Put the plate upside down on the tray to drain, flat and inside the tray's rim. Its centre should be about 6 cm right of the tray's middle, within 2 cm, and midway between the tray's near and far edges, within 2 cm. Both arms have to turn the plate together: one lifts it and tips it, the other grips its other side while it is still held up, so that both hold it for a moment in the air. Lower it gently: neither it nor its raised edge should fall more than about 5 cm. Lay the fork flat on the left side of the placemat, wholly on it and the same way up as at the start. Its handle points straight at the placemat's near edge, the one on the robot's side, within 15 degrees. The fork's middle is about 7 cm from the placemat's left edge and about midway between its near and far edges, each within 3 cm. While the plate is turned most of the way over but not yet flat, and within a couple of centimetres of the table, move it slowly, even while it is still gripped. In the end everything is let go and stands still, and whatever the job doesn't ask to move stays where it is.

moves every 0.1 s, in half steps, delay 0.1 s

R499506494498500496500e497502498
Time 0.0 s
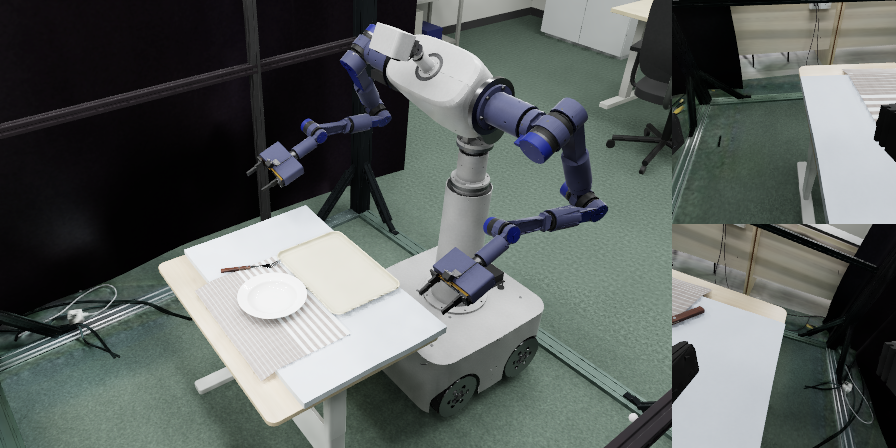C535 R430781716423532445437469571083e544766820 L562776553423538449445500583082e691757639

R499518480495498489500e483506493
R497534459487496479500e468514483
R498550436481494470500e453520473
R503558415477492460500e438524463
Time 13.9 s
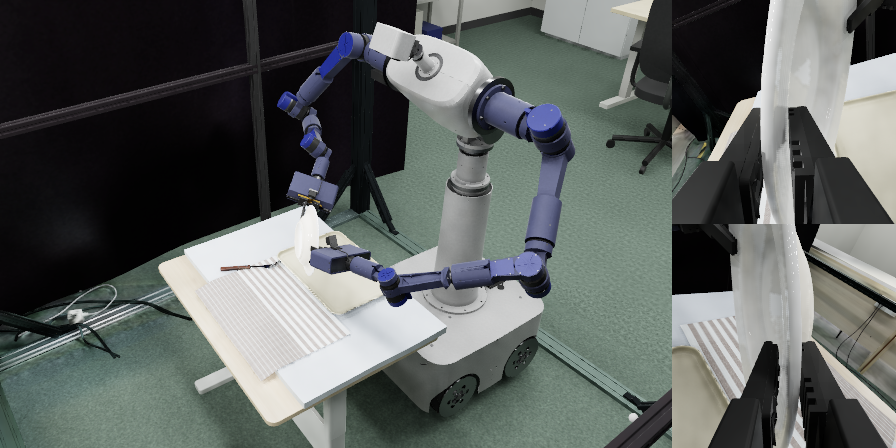C535 R475773646478520405408463514009e476757801 L484771608432522570572536559008e618738540

R497510505478498529493 L498488506480498530493
R497508505478498529493 L500490507480498530493
R495510504479500531493 L499492509477498530493
R493510503479500531493 L499492509477498530493
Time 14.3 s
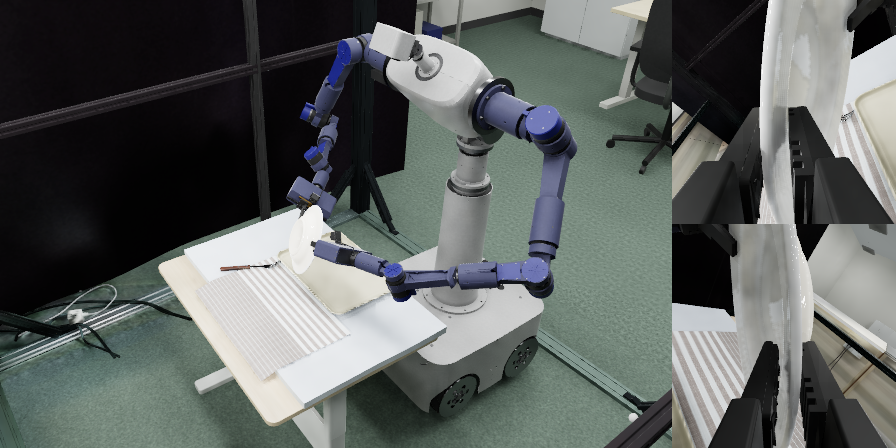C535 R474774646477498403419445520008e499768803 L484768609426517565560561552008e623745544

R492510504478498529493 L500492510480498530493
R491512503478498529493 L500494510478498529493
R490508500479500524493 L500496510480500525493
R490506500481500521493 L502496508484500523493
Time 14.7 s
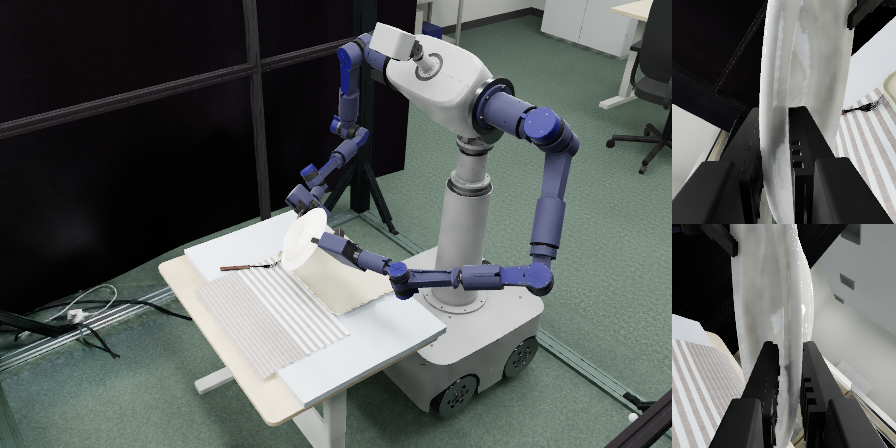C535 R472776647482477404432432529008e522775795 L484767611422511562544580541008e627751549

R493498503489500512538 L501494506492498512493
R498492506499500502538 L501494503
R499476533500500500532 L500476500
R497462561500500500515 L500460500
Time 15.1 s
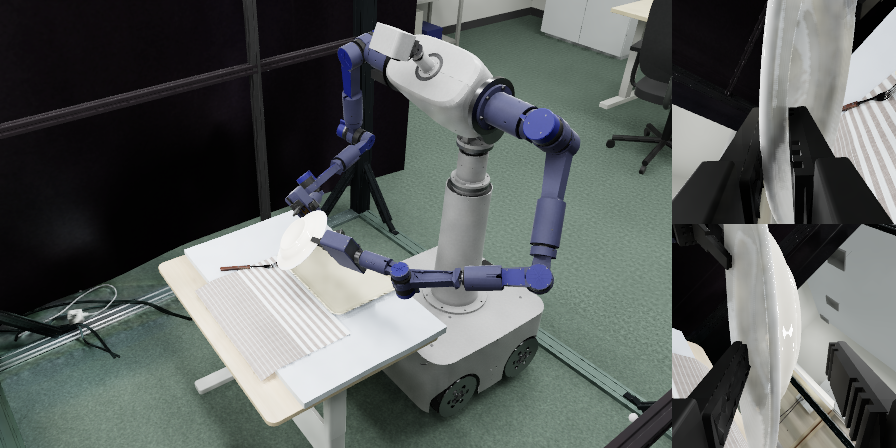C535 R473772649484471406436430532048e525776794 L484765611421510560540584538008e628753550

R476458564502500501496 L498454499
R455458559502500501495 L500454500
R470478533 L501474498
R493498507 L498494499
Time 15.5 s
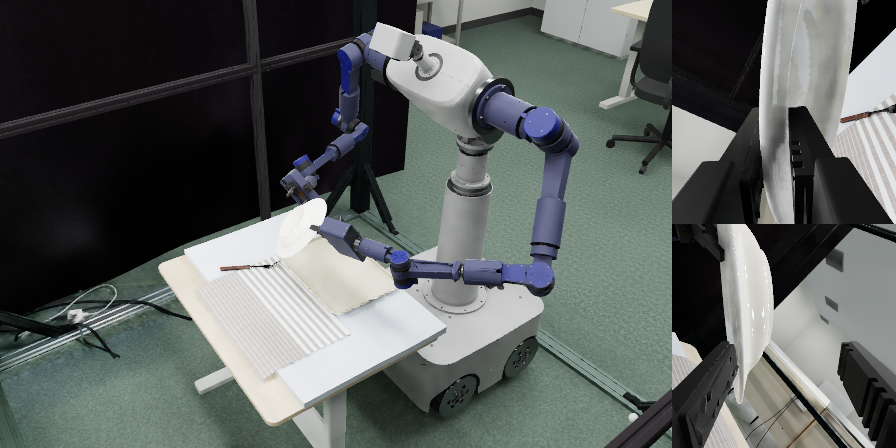C535 R465763661484471406437430533046e521773805 L484756612421509561539584538008e627749547

L500500500
hold
hold
L499506504499502502493e496502502
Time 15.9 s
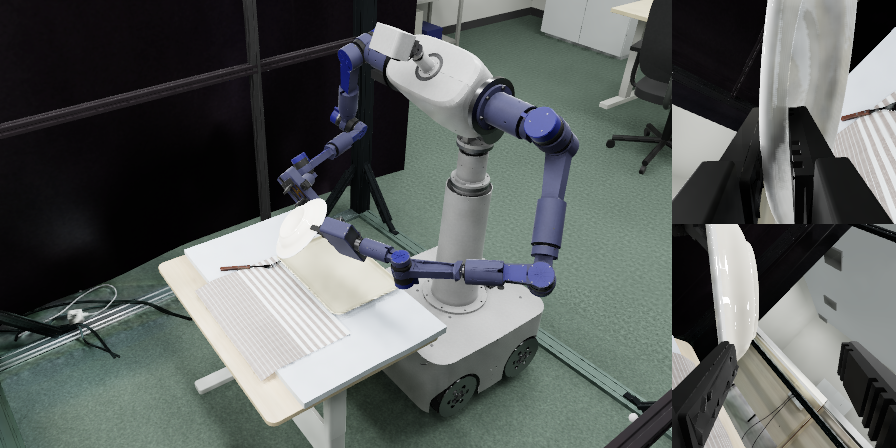C535 R465764661483471406437430533046e519772806 L484757610421510560539584538008e627749547

L504518515495506504493e495504507
L507532529489508505493e495510511
L511546541487510508493e493514517
L517558553485514511493e492516519
